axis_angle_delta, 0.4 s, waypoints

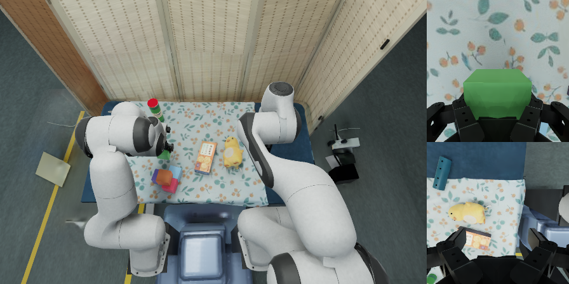R 329 -256 505, -1 -3 -100, -100 -1 1, 85. L 477 225 138, 3 1 -100, -18 -98 -1, 62. Camera -92 -26 1340, 45 -3 -89, -4 -100 1

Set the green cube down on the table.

left position: 1.2 0.4 -5.4; rotation: -0.29 0.34 -0.90 1.7; gripper: 2.2
